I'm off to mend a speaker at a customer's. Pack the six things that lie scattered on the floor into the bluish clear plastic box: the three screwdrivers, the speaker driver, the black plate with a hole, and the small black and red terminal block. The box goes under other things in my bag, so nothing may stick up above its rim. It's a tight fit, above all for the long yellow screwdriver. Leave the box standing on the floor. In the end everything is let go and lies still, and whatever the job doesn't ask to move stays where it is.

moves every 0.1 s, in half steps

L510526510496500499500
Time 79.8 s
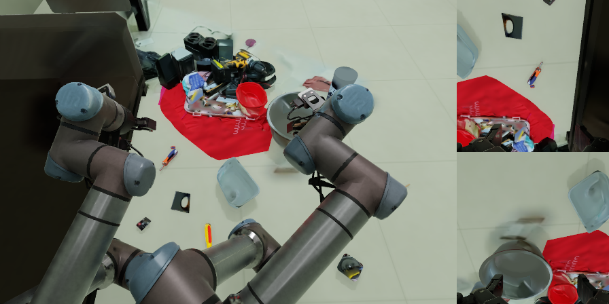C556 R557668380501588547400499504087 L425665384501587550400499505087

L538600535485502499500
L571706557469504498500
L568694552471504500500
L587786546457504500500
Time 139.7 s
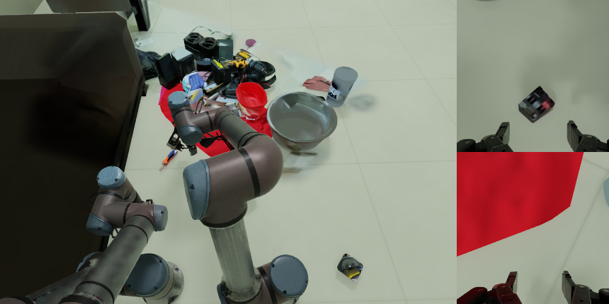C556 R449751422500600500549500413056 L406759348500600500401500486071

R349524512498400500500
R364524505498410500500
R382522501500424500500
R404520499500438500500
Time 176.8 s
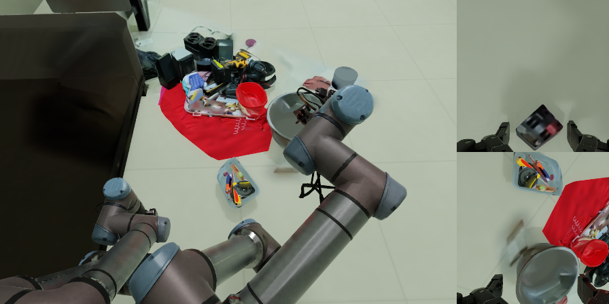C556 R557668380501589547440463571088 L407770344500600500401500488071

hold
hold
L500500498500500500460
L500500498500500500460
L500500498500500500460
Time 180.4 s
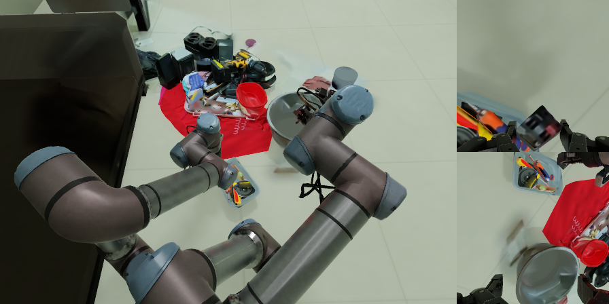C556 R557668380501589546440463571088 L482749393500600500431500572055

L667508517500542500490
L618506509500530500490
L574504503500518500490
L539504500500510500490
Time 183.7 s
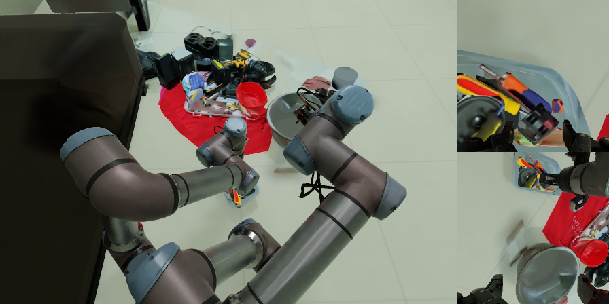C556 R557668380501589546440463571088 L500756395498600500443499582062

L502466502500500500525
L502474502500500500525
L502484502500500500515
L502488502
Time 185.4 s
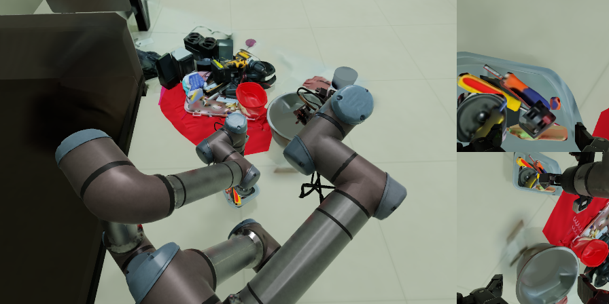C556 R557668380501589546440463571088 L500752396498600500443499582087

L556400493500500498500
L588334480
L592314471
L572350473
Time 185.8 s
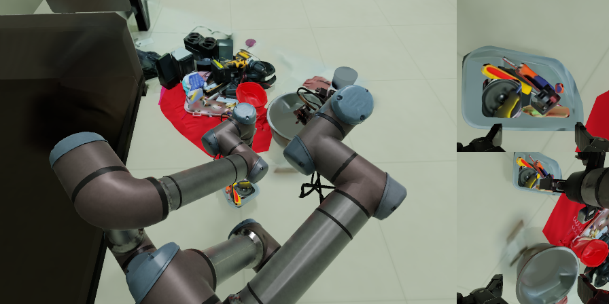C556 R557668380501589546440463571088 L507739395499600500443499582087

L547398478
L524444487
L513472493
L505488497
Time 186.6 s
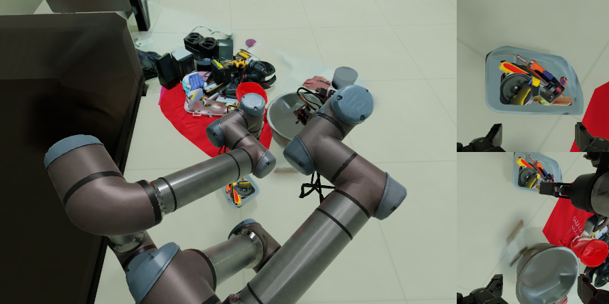C556 R557668380501589546440463571088 L513727392499600500443499582087

hold
hold
hold
hold
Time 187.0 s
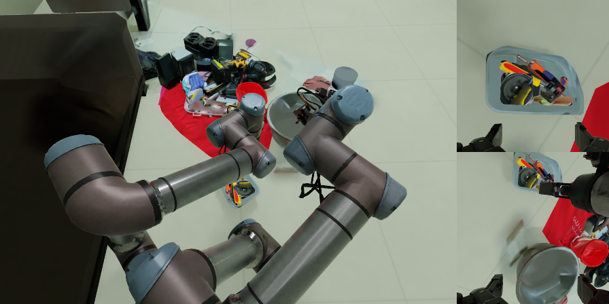C556 R557668380501589546440463571088 L513727392499600500443500582087

hold
hold
hold
hold
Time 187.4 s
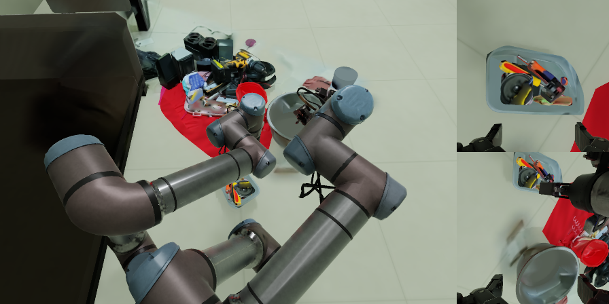C556 R557668380501589546440463571088 L513727392499600500443500582087

done
